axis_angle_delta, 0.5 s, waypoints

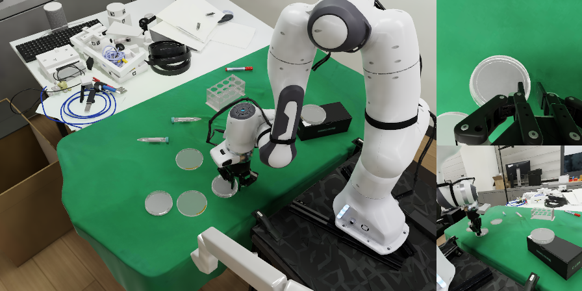R 330 197 25, 0 0 -100, -85 -52 0, 23. Camera -213 736 1053, 52 -43 -74, -63 -78 1

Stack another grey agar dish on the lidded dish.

position: 0.0 -0.1 0.0; rotation: 0.36 0.93 -0.01 0.5; gripper: 0.0
